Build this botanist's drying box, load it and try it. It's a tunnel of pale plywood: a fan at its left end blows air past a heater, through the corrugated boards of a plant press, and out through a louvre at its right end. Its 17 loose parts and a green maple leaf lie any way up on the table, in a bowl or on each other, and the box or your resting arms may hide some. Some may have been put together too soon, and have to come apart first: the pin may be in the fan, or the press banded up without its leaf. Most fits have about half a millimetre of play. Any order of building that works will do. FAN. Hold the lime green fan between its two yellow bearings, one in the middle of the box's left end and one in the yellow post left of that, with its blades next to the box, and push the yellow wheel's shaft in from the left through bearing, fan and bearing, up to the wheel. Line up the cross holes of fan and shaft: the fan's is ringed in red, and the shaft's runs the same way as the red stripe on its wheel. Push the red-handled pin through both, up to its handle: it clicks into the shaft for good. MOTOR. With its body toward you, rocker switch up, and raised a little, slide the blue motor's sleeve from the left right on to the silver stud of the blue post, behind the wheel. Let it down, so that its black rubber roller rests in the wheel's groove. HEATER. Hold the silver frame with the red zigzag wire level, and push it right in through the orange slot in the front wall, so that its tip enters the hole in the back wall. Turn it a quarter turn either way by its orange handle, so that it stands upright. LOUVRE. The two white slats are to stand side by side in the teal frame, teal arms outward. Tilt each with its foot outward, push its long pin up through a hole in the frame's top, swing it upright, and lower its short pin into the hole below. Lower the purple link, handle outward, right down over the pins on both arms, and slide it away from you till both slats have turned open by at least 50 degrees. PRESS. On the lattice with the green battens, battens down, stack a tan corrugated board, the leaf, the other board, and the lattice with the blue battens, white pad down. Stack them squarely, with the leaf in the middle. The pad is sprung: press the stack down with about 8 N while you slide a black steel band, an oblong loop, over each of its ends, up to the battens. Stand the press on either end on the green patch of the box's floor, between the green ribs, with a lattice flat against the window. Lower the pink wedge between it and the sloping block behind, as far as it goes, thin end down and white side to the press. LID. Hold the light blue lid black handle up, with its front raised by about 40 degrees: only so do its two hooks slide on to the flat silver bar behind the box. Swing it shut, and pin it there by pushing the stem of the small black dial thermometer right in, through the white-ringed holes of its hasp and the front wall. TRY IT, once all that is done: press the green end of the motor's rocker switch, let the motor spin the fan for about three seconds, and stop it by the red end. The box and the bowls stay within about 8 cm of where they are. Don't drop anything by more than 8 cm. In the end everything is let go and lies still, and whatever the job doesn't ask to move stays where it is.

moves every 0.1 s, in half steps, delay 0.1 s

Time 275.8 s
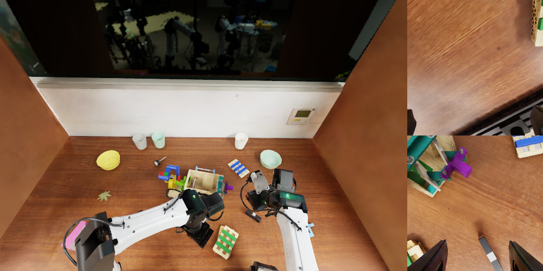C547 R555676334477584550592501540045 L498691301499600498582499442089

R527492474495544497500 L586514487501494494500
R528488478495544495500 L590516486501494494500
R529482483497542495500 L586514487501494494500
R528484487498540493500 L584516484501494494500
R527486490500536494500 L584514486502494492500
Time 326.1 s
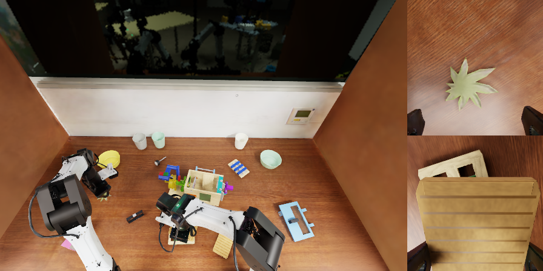C547 R485704309493600505522497598066 L385709352500600499580500439075

R456490509504454499500
R464490511504462501500
R484508504501476496500
R501520496500486494500
R508528492498492491500
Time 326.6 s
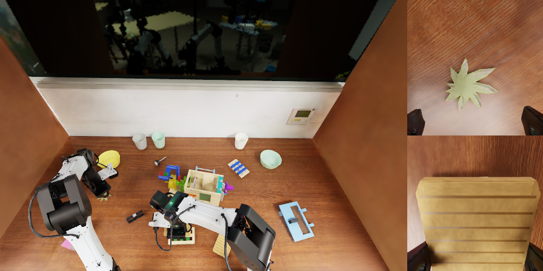C547 R480704310493600505499495600066 L385709352500600499580500439075

R514530487496496491500
R516532486496496491500
R513528489496498491500
R508526492498498493500
R508526492498498493500
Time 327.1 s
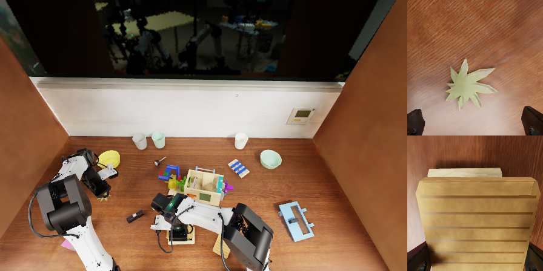C547 R483707309497600503497497600066 L385709352500600499580500439075

R511526490498498493500
R511526490498498493500
R506522493498498493500
R503518495
R501514496
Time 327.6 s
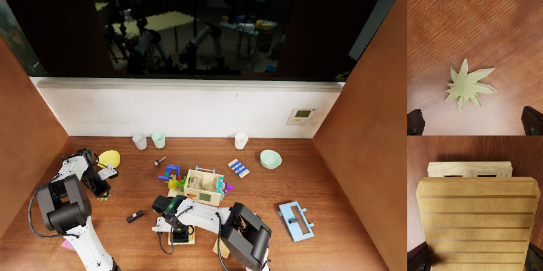C547 R484710308500600501496499600066 L385709352500600499580500439075

R501510496
R501510496
R501510496
R500508498
R500506498
hold
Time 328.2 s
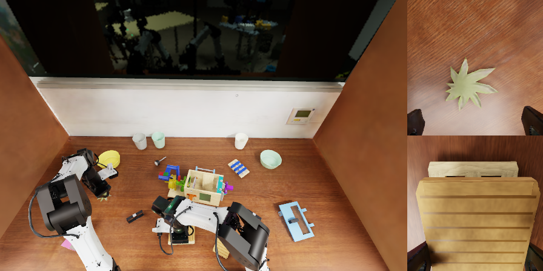C547 R484712307501600500496500600066 L385709352500600499580500439075

hold
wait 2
R502506499
R503512497501500496500
R503512497
R500512500
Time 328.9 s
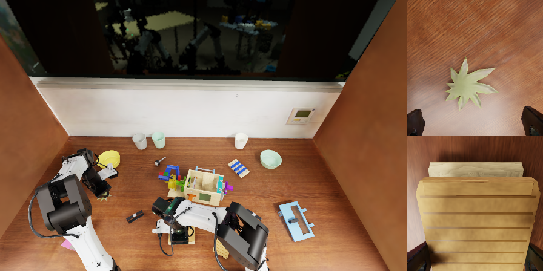C547 R484713306503600500495500600066 L385709352500600499580500439075

R499512504
R499514504
R498514501
R498510500
R498506501
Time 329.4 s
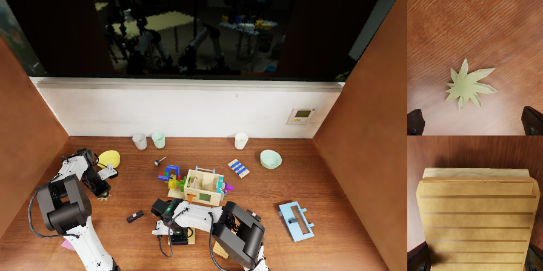C547 R484716307503600500494500600066 L385709352500600499580500439075

hold
hold
hold
hold
R500500502500502500529
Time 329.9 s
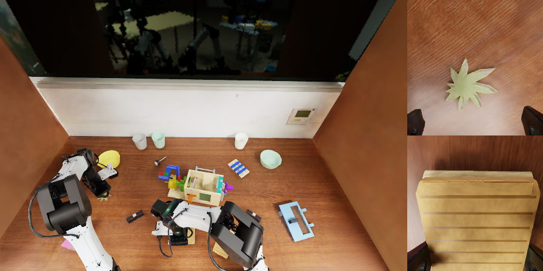C547 R484716307503600500494500600066 L385709352500600499580500439075

R500500502500502500529
R500500502500502500516
hold
hold
hold
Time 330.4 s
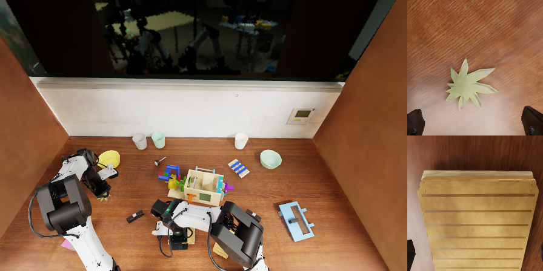C547 R484717307503600500495500600093 L385709352500600499580500439075

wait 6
R488470507503500505500 L500512498
R479442511506502510500 L501522496498500500500
R471430515509502515500 L504526493
R485426517509508515500 L508540485492502498500
R502422515505514512500 L506552483493502496500
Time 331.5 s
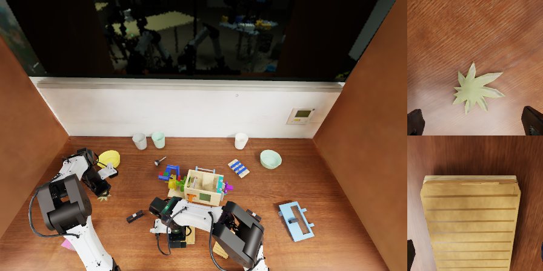C547 R482712308502600501496499600093 L384710354499600502580502439075

R530446504503526505500 L509552482493502496500
R549468496500536502500 L509546482492502498500
R557482496498546501500 L509532482492500498500
R561490495498552501500 L509524480492500498500
R554488497499554504500 L509520480493500496500
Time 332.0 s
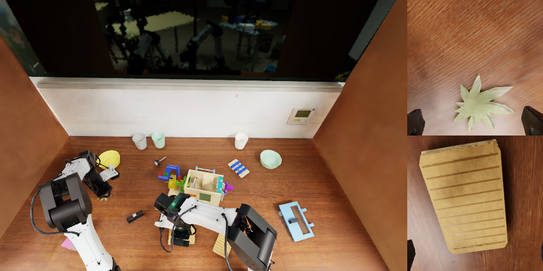C547 R488706308502600501514499599093 L384715354498600502579503439075

R553486495499556506500 L509520480492500498500
R552484497500556506500 L509520480492500498500
R552486497500556506500 L509520480492500498500
R550488496500556506500 L508514484494500499500
R550490498500558506500 L504508491
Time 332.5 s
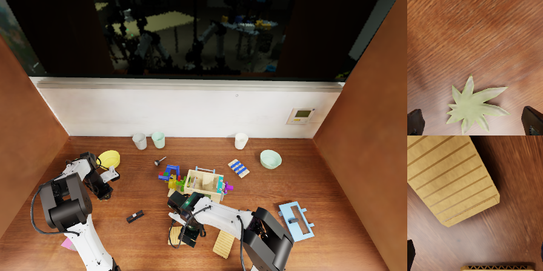C547 R500705308502600501550498587093 L385717352499600500579501439075

R550490496499558506500 L503504497
R551490494499556506500
R551490493499556506500
R554490489499556506500
R554492489497556503500
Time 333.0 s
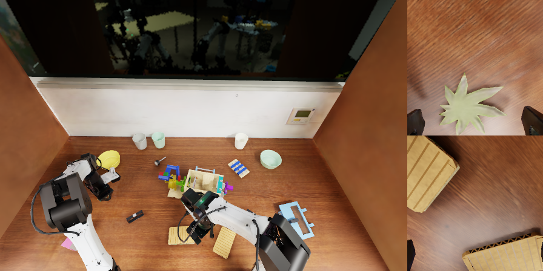C547 R509704309501600501575498566093 L385717352499600499579500439075

R554492489497556503500
R554494489497556503500
R554494489499556504500
R552494491499554504500
R552494489499554504500
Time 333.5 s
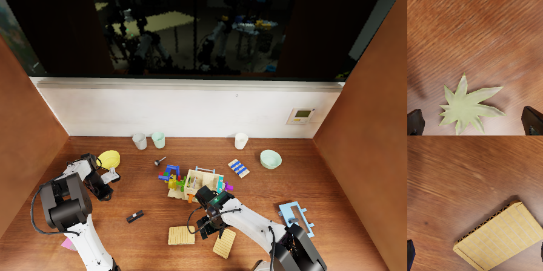C547 R520703309500600501594499535093 L385717352499600499579500439075

R552496489497554503500
R552496489497554503500
R552496489499554504500
R552496489499554504500
R551496488499552504500
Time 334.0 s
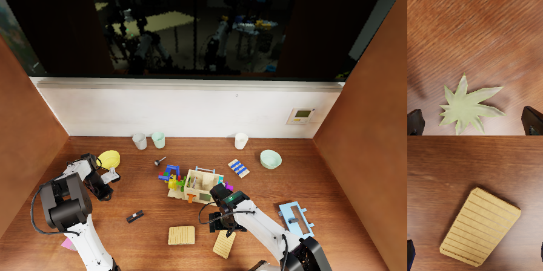C547 R530702310500600502600500500093 L385717352499600499579500439075

R545498487499548504500
R533500486497536503500
R526502486498530501500
R524504488496526501500
R524504488496524501500
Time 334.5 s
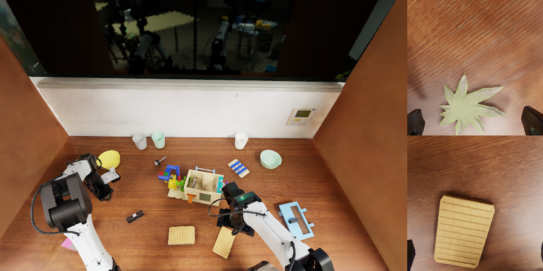C547 R538702310500600502596501472093 L385717352499600499579500439075

R522504487496522501500
R518504486498518501500
R518504486498520501500
R518502488497520503500
R513502489497516503500
